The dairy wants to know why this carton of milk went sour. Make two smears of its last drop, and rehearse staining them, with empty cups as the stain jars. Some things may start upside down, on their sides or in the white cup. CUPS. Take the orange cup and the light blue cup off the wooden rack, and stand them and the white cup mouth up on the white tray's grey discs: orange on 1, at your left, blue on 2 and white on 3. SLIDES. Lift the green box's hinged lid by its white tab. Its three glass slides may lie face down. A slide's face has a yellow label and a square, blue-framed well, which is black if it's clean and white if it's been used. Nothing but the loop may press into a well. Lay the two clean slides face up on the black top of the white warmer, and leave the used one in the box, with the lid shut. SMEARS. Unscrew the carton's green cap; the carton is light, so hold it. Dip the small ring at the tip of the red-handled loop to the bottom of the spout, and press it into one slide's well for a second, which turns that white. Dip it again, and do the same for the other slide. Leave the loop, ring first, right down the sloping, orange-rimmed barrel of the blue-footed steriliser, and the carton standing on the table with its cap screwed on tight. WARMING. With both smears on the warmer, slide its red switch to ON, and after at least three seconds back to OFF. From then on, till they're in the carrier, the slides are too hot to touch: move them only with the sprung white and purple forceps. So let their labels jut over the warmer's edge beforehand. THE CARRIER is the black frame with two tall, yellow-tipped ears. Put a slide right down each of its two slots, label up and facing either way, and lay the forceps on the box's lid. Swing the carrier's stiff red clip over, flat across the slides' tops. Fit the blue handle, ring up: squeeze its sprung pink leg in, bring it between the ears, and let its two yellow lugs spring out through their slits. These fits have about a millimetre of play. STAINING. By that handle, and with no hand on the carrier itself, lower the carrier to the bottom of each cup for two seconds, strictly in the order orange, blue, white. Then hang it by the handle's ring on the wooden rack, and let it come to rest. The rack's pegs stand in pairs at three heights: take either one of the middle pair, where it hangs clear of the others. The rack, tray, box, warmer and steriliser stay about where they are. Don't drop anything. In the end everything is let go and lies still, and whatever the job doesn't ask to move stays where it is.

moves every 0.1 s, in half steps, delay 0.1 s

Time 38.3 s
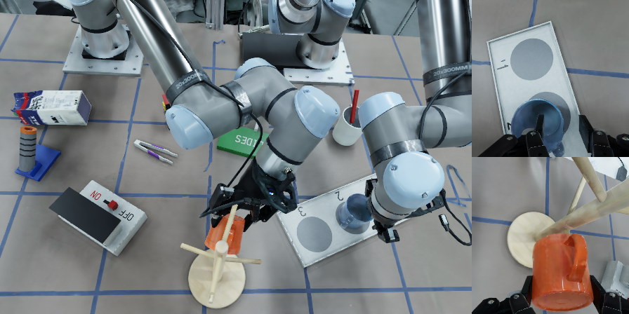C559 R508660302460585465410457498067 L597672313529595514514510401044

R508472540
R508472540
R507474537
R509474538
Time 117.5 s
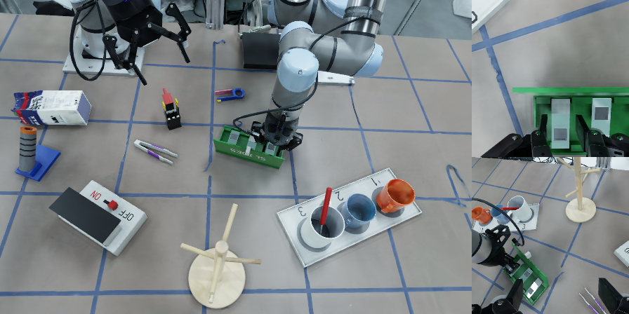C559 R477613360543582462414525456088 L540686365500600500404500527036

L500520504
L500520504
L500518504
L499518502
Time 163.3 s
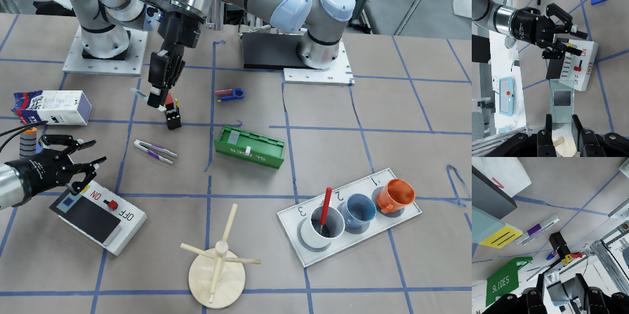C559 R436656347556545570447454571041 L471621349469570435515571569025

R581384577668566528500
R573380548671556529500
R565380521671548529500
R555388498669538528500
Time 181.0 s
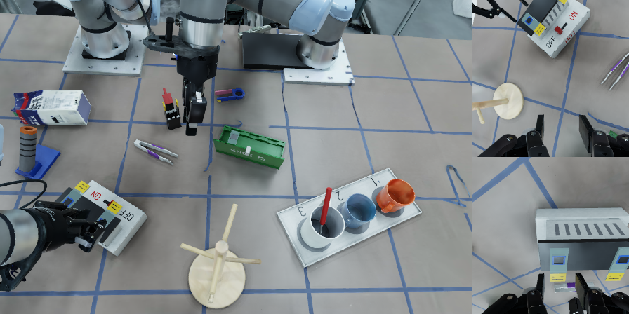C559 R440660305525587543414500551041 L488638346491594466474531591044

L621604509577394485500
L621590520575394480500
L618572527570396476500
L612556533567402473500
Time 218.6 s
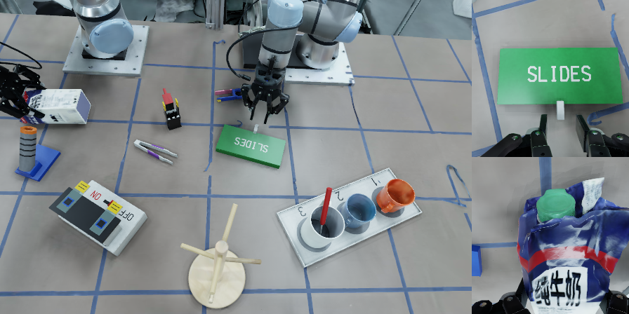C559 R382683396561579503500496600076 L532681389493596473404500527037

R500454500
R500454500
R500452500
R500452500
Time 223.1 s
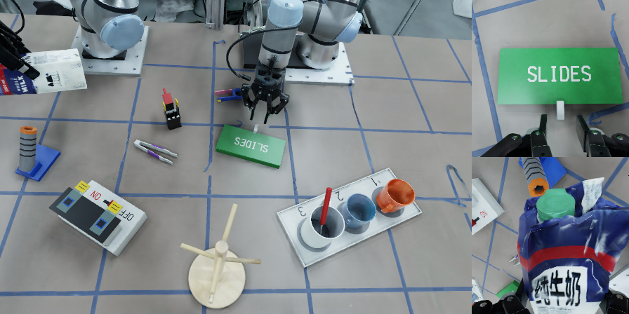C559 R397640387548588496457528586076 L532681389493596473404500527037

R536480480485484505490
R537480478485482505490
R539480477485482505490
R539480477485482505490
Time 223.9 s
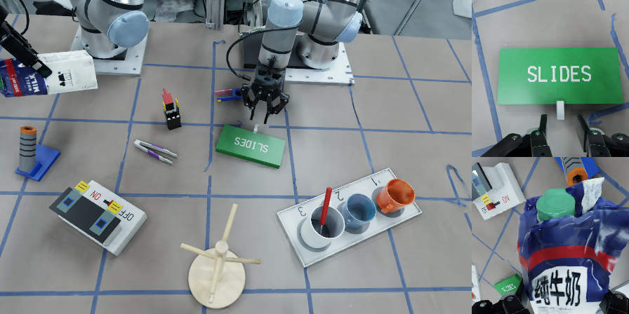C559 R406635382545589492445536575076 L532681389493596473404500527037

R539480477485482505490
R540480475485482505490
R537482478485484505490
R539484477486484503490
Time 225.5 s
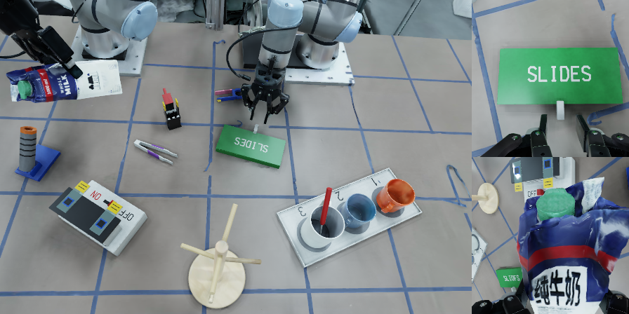C559 R424628371543588482424546546076 L532681389493596473404500527037

R541498478486484503490
R543498478486482503490
R544500476486482503490
R544500476486482503490
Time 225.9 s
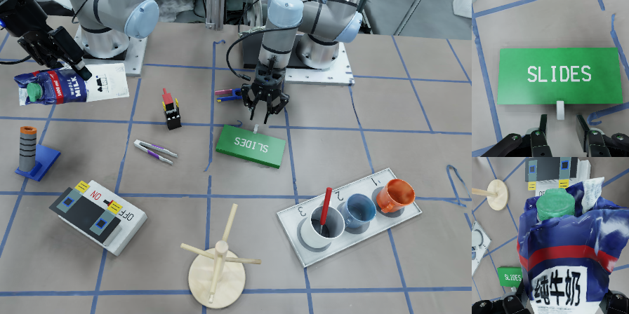C559 R430627368543588480420548536076 L532681389493596473404500527037

R542500476487484501490
R542502476487484501490
R544502476487484501490
R544504476487482501490
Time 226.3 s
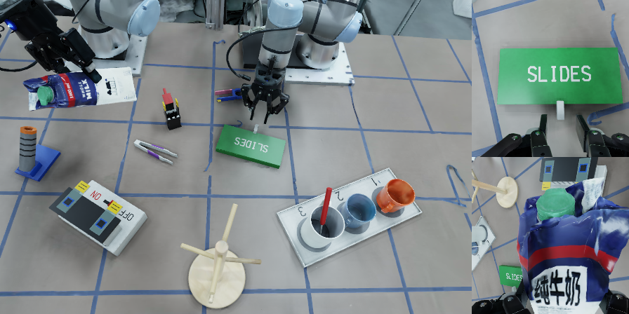C559 R435627365544587478417549528076 L532681389493596473404500527037

R544504476486482503490
R544504476486482503490
R544506476486482503490
R544506476487482501490
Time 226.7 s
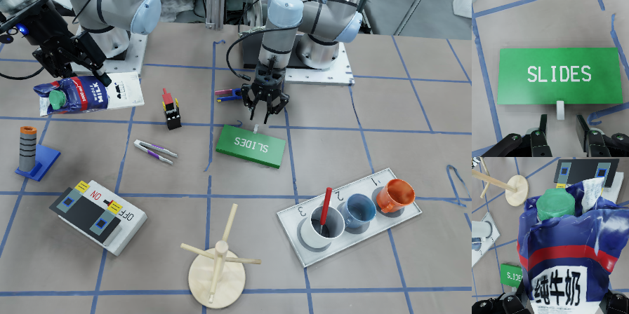C559 R439627362545586476415549520076 L532681389493596473404500527037

R544506476487482501490
R546506477487482501490
R546504477487482501490
R546504477486484503490
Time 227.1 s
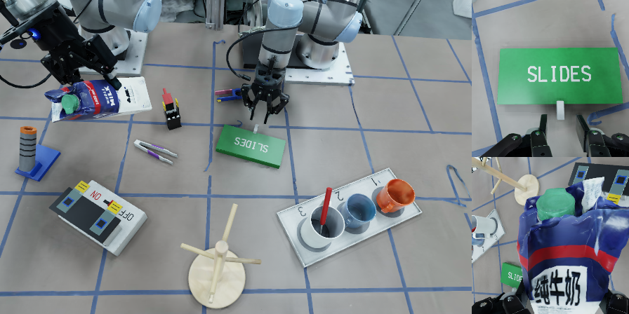C559 R445627359546585474414549510076 L532681389493596473404500527037

R544504476486484503490
R544506476486484503490
R544506476487482501490
R544506476487482501490
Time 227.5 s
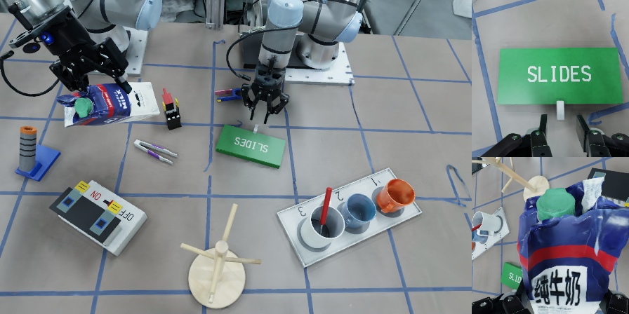C559 R450627356547584472413549500076 L532681389493596473404500527037

R544506476485482500490
R544504475485482500490
R544504475484482502490
R544506476486484503490
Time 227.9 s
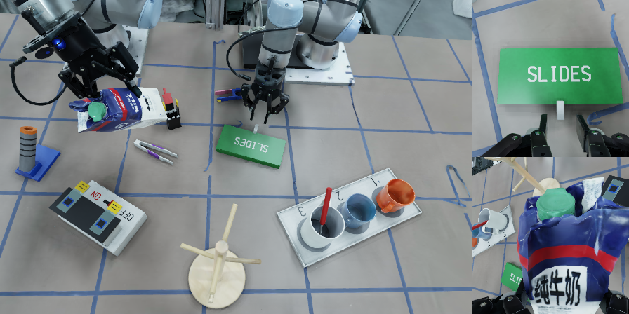C559 R455627354548583471413548492076 L532681389493596473404500527037

R546506477486484503490
R544506476487484501490
R544506475487482501490
R544506475485482500490
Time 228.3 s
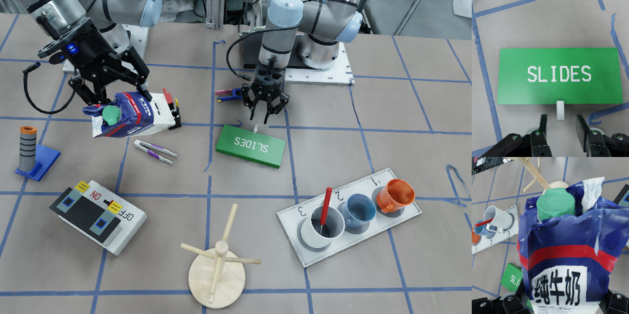C559 R460628351549581469413546483076 L532681389493596473404500527037

R544506475485482500490
R544508475485482500490
R544508475485484500490
R544510475487484501490
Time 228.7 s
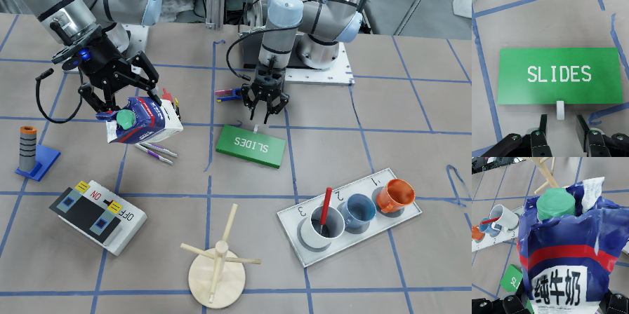C559 R465629348552579468415545474076 L532681389493596473404500527037

R544510475487484501490
R544510476486482503490
R544510476484482502490
R533508481488486502490
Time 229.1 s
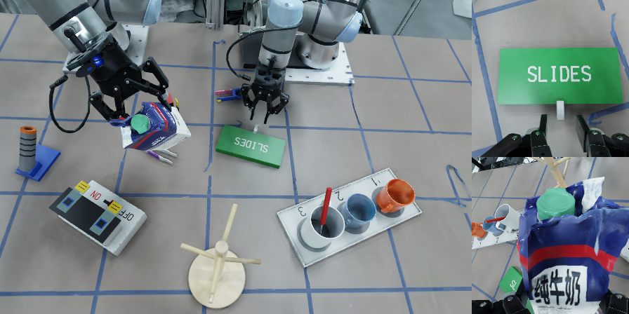C559 R471630345553578467416542465076 L532681389493596473404500527037

R533510481487486499490
R536512480489486500490
R539512479487486499490
R541514478487486501490
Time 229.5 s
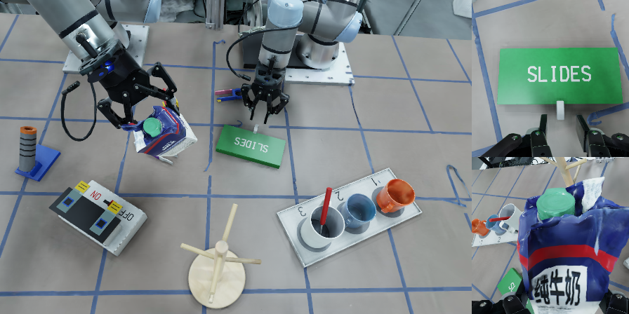C559 R475631343555576466419540458076 L532681389493596473404500527037

R542514476485484500490
R542514476485484500490
R536512480489486500490
R535512482489486500490
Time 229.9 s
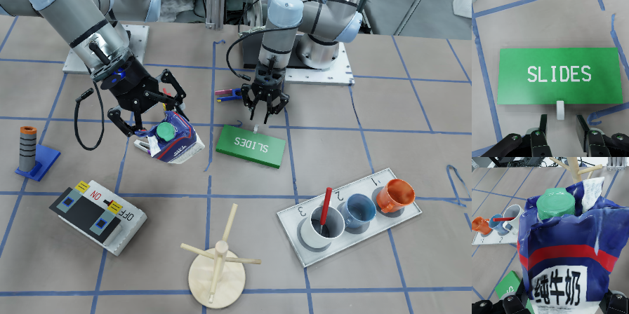C559 R480632340557575465421537451076 L532681389493596473404500527037

R536514480489486500490
R539516479487486499490
R539518477487486499490
R541518478486484499490
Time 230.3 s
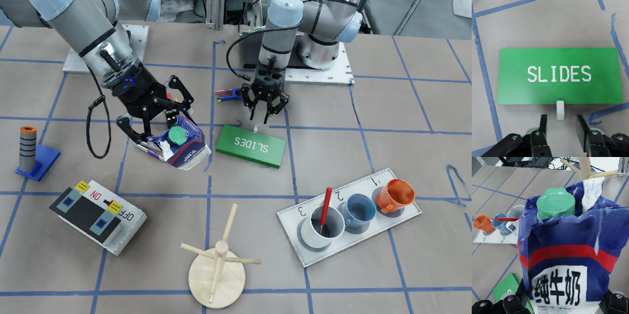C559 R484634338559573465424535445075 L532681389493596473404500527037

R541518478485484500490
R535516482487486499490
R536516480487486499490
R536516480487486499490
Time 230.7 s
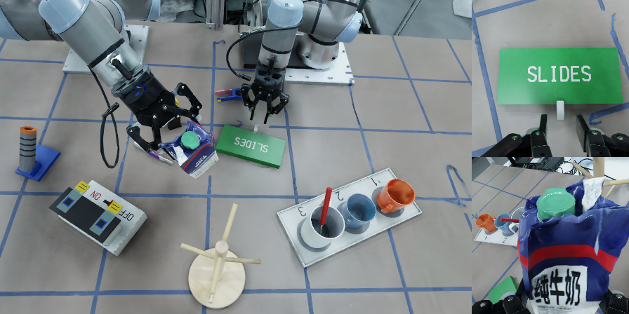C559 R489636335561571465428531438075 L532681389493596473404500527037

R539516479487486499490
R541516478487486501490
R541518478487484501490
R541518478487484501490
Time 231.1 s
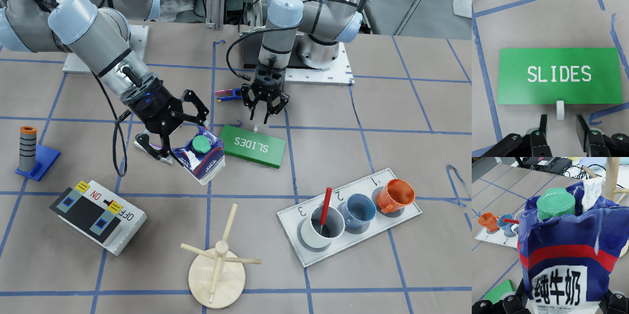C559 R494638332563569464432527432075 L532681389493596473404500527037

R536516480487486499490
R536516480487486499490
R538516481487486499490
R539518479487486499490
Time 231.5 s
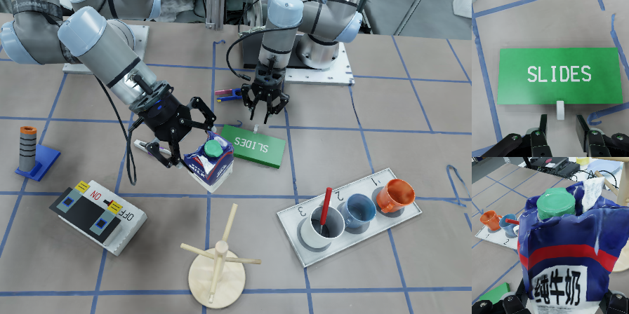C559 R498639330565567465436524427075 L532681389493596473404500527037

R540518479487486499490
R541520478487484499490
R541520478487484499490
R536516480487486499490
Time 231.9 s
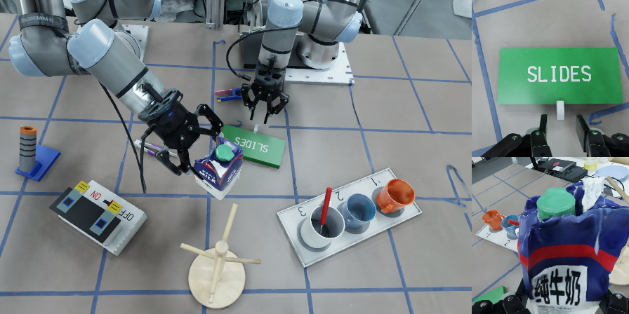C559 R502641327568565465441520422075 L532681389493596473404500527037

R535520482487486499490
R533524483489488500490
R533528483489488500490
R534532484489488500490
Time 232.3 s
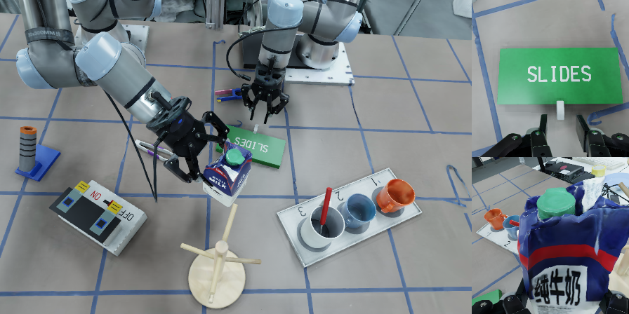C559 R506643325570563466445516418075 L532681389493596473404500527037

R535532482487486499490
R535534482487486499490
R535534482487486499490
R527528485489488500490
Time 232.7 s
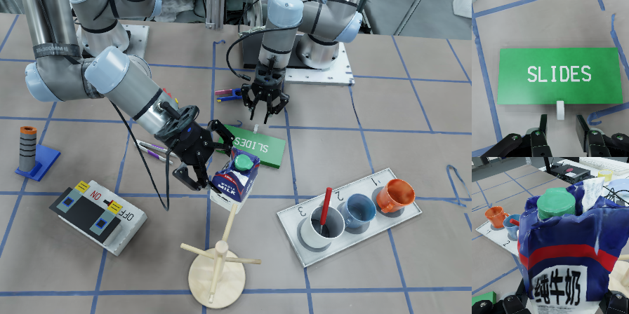C559 R511647323572561467451511414075 L532681389493596473404500527037

R525532486492490499490
R521536489492492499490
R519540490494492500490
R519540490494492500490
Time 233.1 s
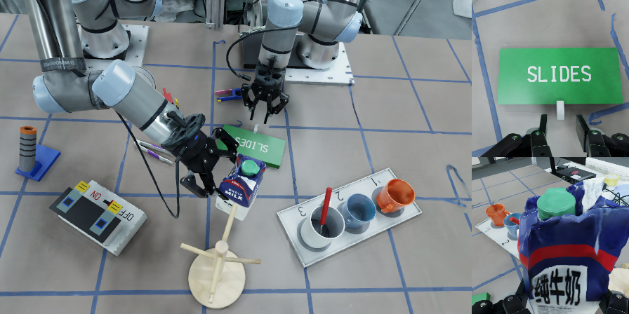C559 R514651321573560467454508412075 L532681389493596473404500527037

R516540491494492500490
R516538493494494500490
R514534493494494500490
R513532494496494499490
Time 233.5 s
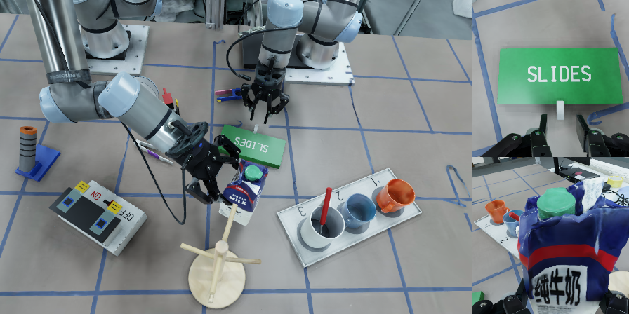C559 R516655320574559468457506410075 L532681389493596473404500527037

R513528494496496499490
R510526495496496499490
R510524495
R508522497
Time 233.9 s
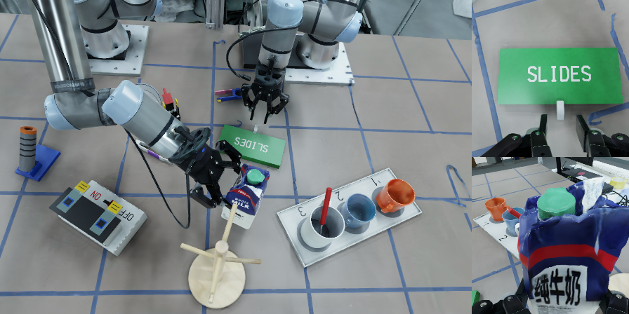C559 R517658319575558468458504409075 L532681389493596473404500527037

R508520497498496499490
R508518497
R505516498
R505516498497498501490
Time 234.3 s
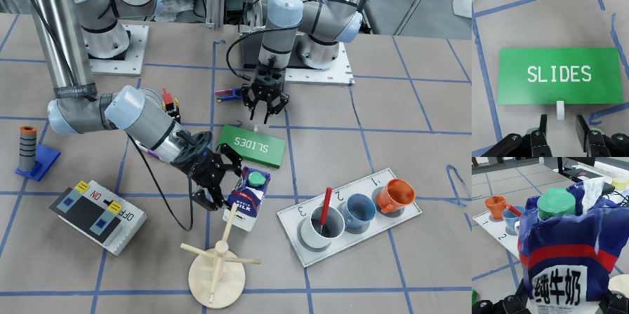C559 R518660319576557468459503409075 L532681389493596473404500527037

R505514498
R505514498
R505512498498498499490
R503512499
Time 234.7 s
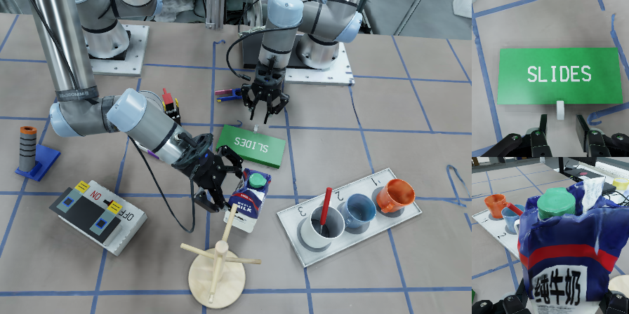C559 R518662319576557468460502408075 L532681389493596473404500527037

R503510499
R503510499
R503510499
R503510499498498499490
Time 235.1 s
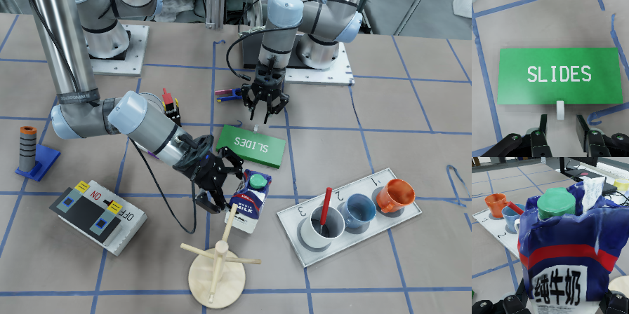C559 R519663318576557469461502408075 L532681389493596473404500527037

R503510499
R503510499
R503510499
R503512499
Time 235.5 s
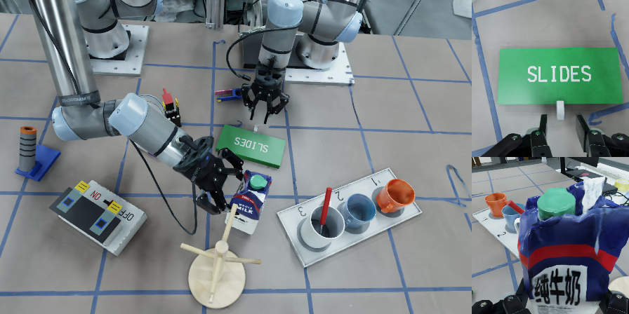C559 R519664318576556469461501408075 L532681389493596473404500527037

R503510499
R503508499
R503506499
R500504500
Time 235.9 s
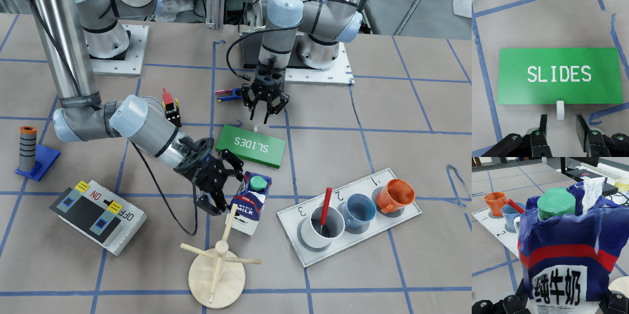C559 R519665318576556469461501408075 L532681389493596473404500527037

hold
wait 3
R500506500499498502490
R500512500
R500516500500498504490
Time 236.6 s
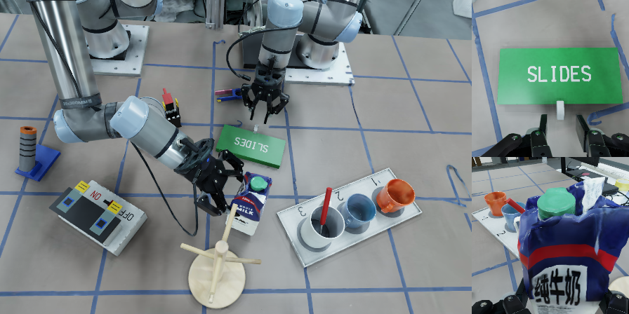C559 R519665318577556469462501408075 L532681389493596473404500527037

R500520500
R501518498502498505490
R503518499
R503516499
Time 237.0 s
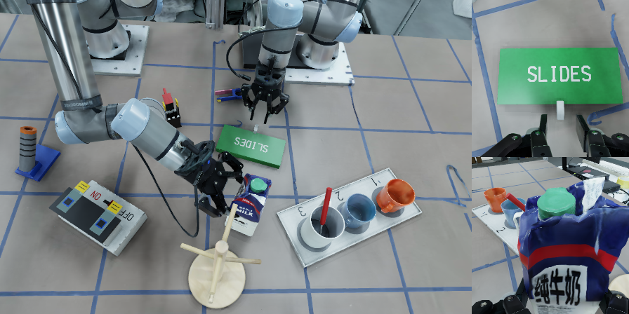C559 R519667318576558470462501407075 L532681389493596473404500527037

R503514499500500504490
R502512501
R500510500
R500510500
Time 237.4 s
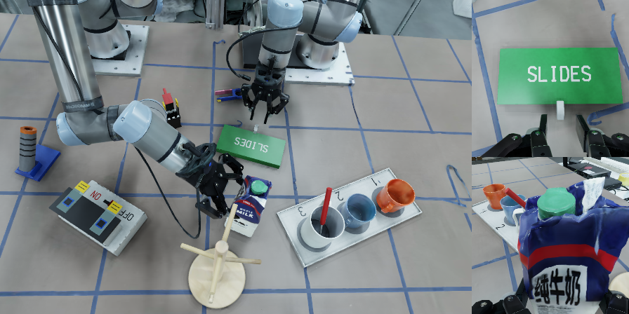C559 R520669318575559470463501407075 L532681389493596473404500527037

R500510500
R500510500
R500510500
R500508500
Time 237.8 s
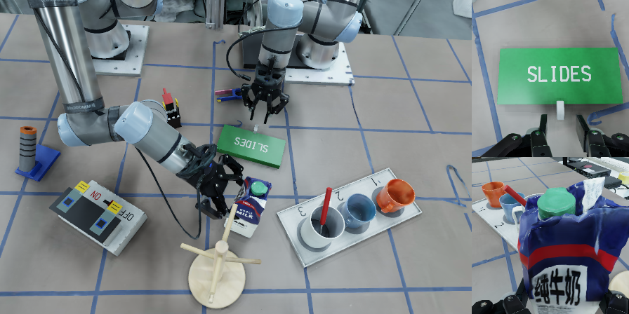C559 R520670318575559470462500407075 L532681389493596473404500527037

R502508501
R502508501
R500508500
R500508500
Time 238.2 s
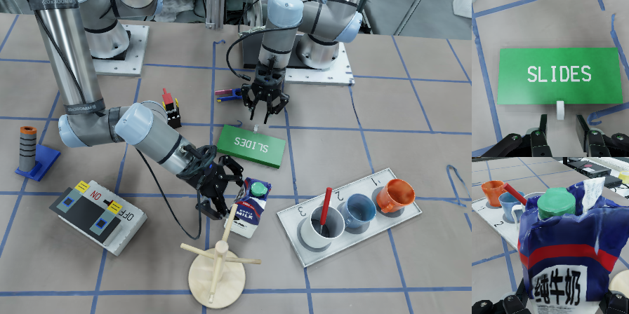C559 R520671318575559470463500407075 L532681389493596473404500527037

R500510500
R500512500
R500512500
R499510502
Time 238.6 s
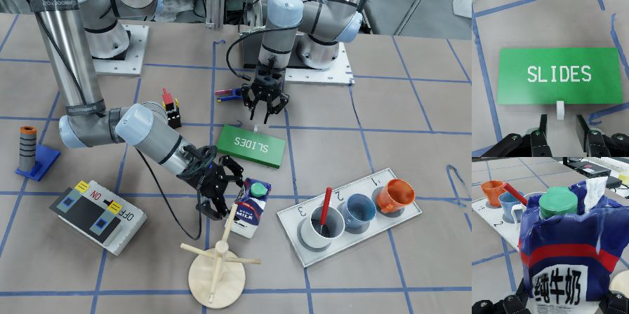C559 R520672318575559470463500407075 L532681389493596473404500527037

R499508502
R499506502
R499506502
R499506502
R499506502
R499506502
R499506502
R499506502
R499506502
R499506502
R499506502
R499506502
R499506502502500501514
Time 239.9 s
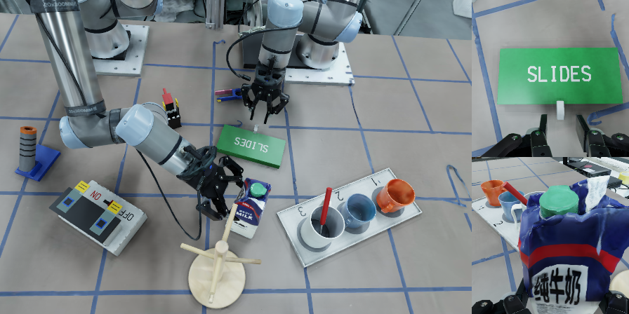C559 R520672318575559470463500407075 L532681389493596473404500527037

R499506502502500501511
R499506502502500501511
R499506502502500501511
R499506502502500501511
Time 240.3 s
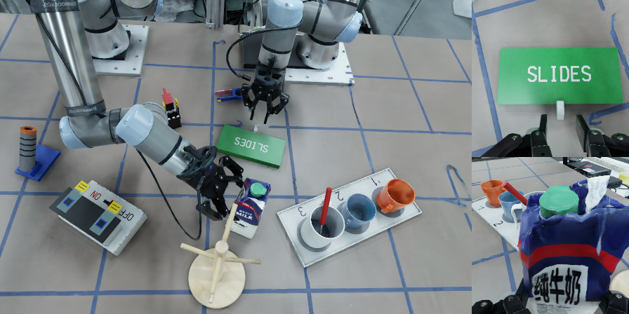C559 R520673318575559470463500407088 L532681389493596473404500527037

hold
hold
hold
hold
